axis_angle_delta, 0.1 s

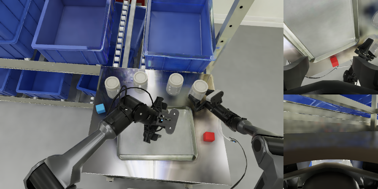R 526 -201 34, 76 60 -26, -62 79 2, 75. L 299 -5 181, 14 -45 -88, 93 -25 28, 85. Camera 73 58 819, 48 3 -88, 7 -100 1

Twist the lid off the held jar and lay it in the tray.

right position: -0.9 1.3 3.9; rotation: -0.20 -0.63 0.75 3.8; gripper: 5.8
left position: -0.8 -1.0 0.2; rotation: -0.09 -0.08 -0.99 5.4; gripper: 8.6
